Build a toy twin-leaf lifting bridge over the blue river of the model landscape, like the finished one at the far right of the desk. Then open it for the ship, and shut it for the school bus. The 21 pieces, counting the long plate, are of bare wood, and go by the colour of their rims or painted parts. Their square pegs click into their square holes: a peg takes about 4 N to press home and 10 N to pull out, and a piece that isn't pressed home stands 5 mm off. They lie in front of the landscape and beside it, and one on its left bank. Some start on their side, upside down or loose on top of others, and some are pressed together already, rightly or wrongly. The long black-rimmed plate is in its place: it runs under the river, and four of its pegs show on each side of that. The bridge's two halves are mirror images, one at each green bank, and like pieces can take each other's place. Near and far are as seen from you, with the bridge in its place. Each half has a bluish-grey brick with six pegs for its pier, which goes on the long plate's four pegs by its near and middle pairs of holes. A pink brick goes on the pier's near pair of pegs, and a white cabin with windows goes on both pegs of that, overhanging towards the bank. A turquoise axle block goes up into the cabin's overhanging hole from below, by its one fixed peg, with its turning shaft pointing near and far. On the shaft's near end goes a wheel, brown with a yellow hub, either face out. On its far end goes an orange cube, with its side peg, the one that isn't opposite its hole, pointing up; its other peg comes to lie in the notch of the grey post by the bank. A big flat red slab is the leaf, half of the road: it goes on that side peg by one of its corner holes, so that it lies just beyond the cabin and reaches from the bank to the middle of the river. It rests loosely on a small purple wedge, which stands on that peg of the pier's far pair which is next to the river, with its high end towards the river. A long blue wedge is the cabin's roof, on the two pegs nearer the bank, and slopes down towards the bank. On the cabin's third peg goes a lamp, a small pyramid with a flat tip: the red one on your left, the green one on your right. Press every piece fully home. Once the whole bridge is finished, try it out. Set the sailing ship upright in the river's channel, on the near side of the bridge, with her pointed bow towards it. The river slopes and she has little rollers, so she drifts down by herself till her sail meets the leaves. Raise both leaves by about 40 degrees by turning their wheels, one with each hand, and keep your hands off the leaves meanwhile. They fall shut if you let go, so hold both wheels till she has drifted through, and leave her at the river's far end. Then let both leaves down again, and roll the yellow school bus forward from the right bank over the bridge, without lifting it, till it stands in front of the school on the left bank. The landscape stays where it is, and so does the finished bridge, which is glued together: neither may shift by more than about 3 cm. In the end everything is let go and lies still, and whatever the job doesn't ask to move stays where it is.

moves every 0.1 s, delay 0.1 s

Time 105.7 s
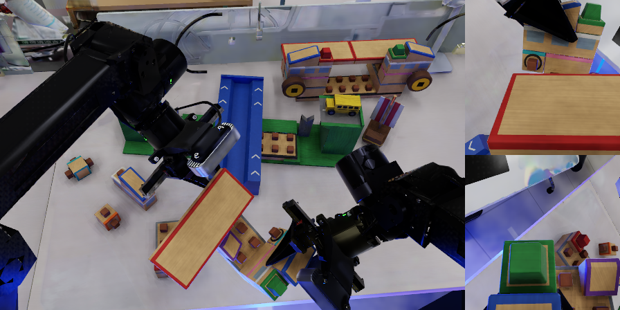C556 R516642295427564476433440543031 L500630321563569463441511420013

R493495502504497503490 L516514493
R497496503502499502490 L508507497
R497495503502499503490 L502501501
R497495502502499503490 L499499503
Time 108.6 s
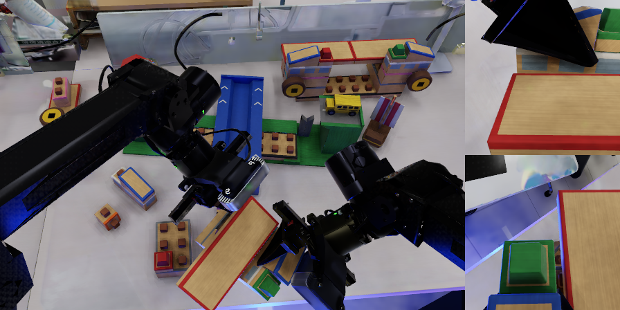C556 R514640296426563476433437539031 L508637317562570465439516422013

R498497501501499502490 L503502497500501501490
R497496502502499502490 L503503497
R496494502503498503490 L504503496
R494493503504498504490 L504504495
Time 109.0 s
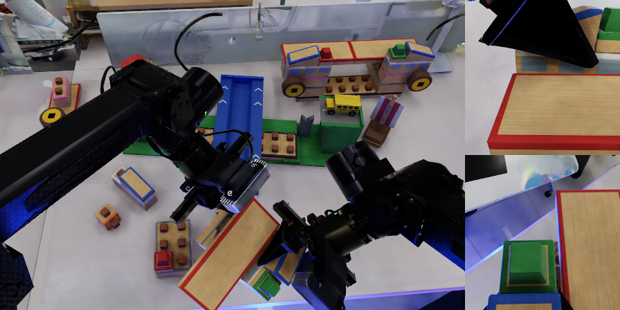C556 R515640296426563476433437539031 L508637316562571465439516423013

R493491504505497505490 L505505494499502500490
R492490505506497506490 L505505494
R492488505507497507490 L505505493
R491488505506497507490 L505505493498502500490
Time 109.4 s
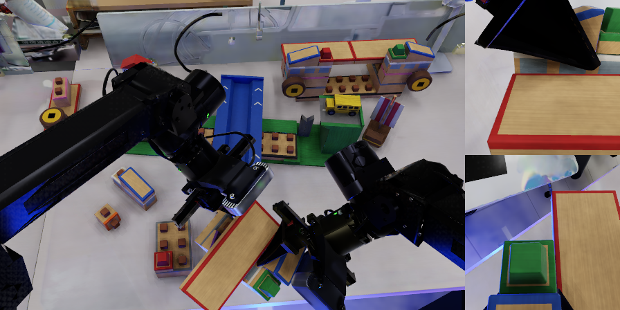C556 R514640296426563476433436538031 L509637316562571466438516423013

R490486506507496508490 L506506493497502500490
R490485507508496509490 L506506492497502500490
R489483507509495510490 L506506491497503500490
R487481507510495511490 L507507490497503500490
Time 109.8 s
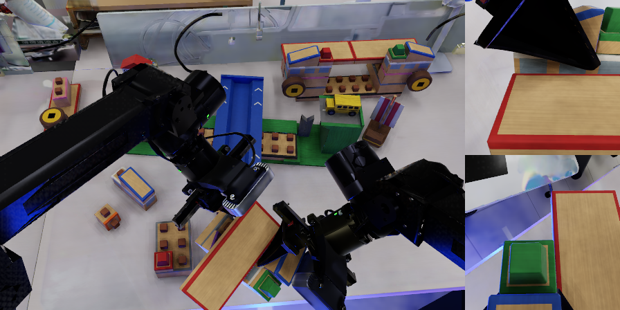C556 R515640295426563475433436538031 L509637316562571466439516423013

R486480508511495512490 L507507489497503500490
R486478508511494513490 L507508489496503500490
R500500500500500500490 L500500500500500500490
hold
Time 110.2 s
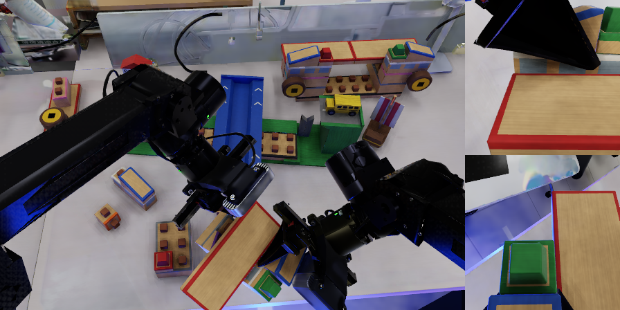C556 R515640295427563475433437538031 L509637316562571466439516423013

R499498501 L501502499
R499498501 L501502499
R499498501 L500501499499500500520
R499498501 L500501500499500500520
R499498501 L500501500500500500514
hold
